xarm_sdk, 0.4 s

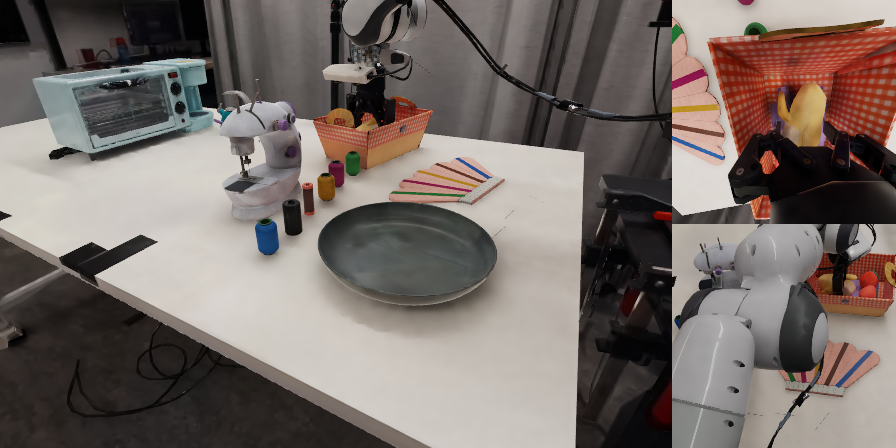R 691 -378 48, 0 0 -100, 92 -40 0, 75. Camera 390 518 320, 36 -80 -49, -92 -39 -3
arm.set_servo_cartesian([690.8, -378.2, 47.8, 179.9, 0.1, 66.3])
arm.set_gripper_position(729)

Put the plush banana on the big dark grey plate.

arm.set_servo_cartesian([688.5, -378.0, 46.8, 180.1, 0.3, 66.4])
arm.set_gripper_position(724)
